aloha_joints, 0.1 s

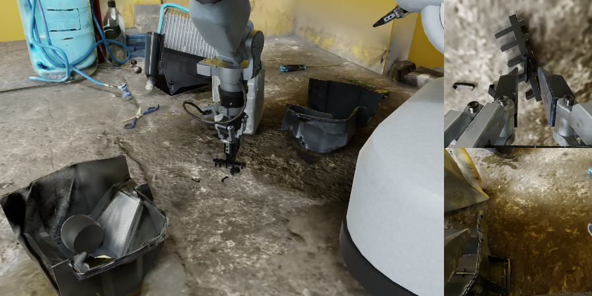R joints -129 58 68 112 39 -7 -25, 260 -460 287, 79 13 -61, 15 -99 -2, 101. L joints 13 -71 70 -68 -135 16 -54, 384 54 22, 1 0 -100, 12 -99 0, 18. Camera -142 735 527, 55 -68 -48, -77 -64 0
[0.233, -1.232, 1.230, -1.184, -2.356, 0.283, -0.939, 0.18, -2.260, 1.006, 1.186, 1.947, 0.674, -0.116, -0.441, 1.00]

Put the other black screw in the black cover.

[0.233, -1.232, 1.229, -1.184, -2.356, 0.284, -0.939, 0.15, -2.260, 1.006, 1.186, 1.947, 0.674, -0.116, -0.441, 1.00]
